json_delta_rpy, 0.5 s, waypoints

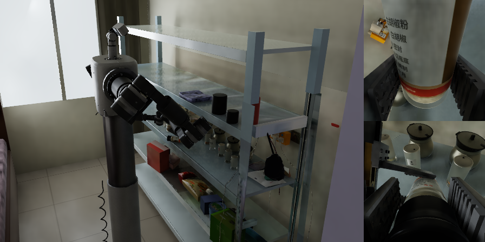R 491 155 139, 74 47 -47, 54 -84 0, 40. L 521 181 90, 52 -81 -28, -63 -14 -77, 38. Camera -287 -1655 904, 35 87 -34, 93 -37 0

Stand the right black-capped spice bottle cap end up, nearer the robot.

{"right": {"position": {"x": 7.2, "y": 3.7, "z": 11.4}, "rotation": {"roll": 1.1, "pitch": -1.9, "yaw": 1.6}, "grip": 0.47}, "left": {"position": {"x": -4.4, "y": -4.5, "z": -1.1}, "rotation": {"roll": -12.3, "pitch": 17.0, "yaw": 0.7}, "grip": 0.34}}
